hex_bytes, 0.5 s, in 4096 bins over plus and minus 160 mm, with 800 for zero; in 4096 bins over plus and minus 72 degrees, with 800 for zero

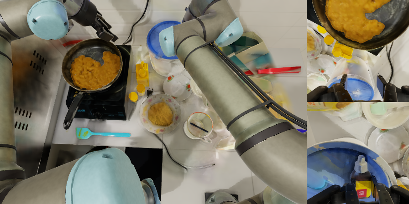R 94 641 472, -20 98 4, -22 0 -98, 27. L -172 518 454, 37 91 19, -46 0 89, 56. Camera 841, -3 95 33, 100 3 0

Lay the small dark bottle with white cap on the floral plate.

80A9BF5D58318008BFFFE8008008008008008005DF
